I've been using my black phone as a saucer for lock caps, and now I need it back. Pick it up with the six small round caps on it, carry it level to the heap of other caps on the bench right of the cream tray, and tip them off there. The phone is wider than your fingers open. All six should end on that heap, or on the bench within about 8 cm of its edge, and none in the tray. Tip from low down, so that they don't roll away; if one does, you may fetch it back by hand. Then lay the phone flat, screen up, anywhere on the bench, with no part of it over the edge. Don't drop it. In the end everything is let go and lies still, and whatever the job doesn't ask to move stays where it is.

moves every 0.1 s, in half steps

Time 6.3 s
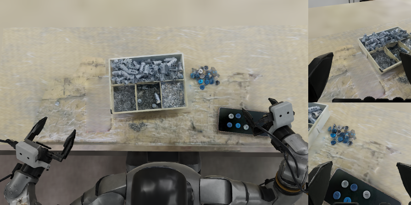C582 R568681273469561573593503536082e581676209 L431660256536530588593497463082e424673186

R508508502496502500494
R514518503494504500494
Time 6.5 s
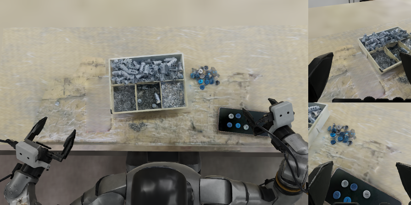C582 R568682273470562572593505535079e581676208 L431659256536530588593497463082e424673186

R530538507486510501480
R546552510482514501483
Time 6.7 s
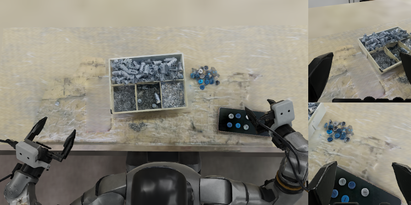C582 R571685274471565571594507532066e581676208 L431659256536530588593497463082e424673186

R538542506486510501490e501486488
R540542508486510499476e502482492
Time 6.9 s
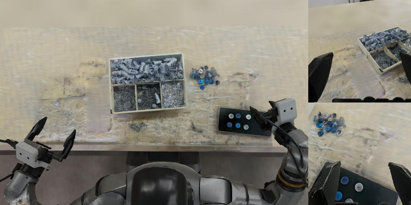C582 R575690274474569568596509528056e581675207 L431659256536530588593497463082e424673186

R541546510484512501477
R545552512482514503487
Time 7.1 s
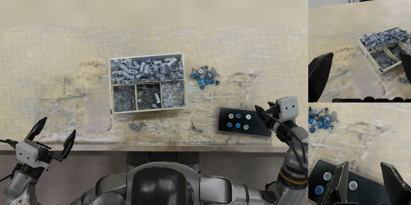C582 R578694275475572565596512524039e581673207 L431659256536530588593497463082e424673186

R544554510478516503481
R542548508476516501482
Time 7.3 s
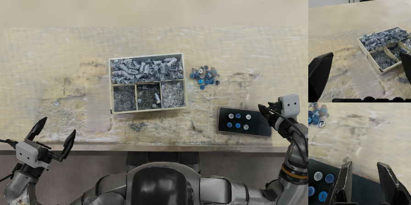C582 R582699276477576561597515519027e581672209 L431659256536530588593497463082e424673186

R536542506478514499490
R528538501478516501487
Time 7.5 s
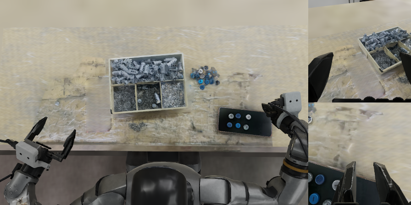C582 R585703276480580557598516513019e581671211 L431659256536530588593497463082e424673186

R522530501478514501488
R516524499478514501494
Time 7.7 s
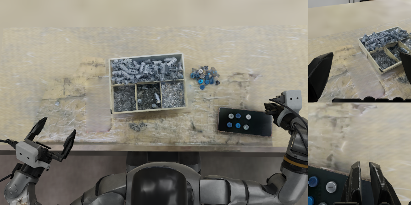C582 R587705277482583552598517508011e581670214 L431659256536530588593497463082e424673186

R512520495482510501500
R508518494486508503500
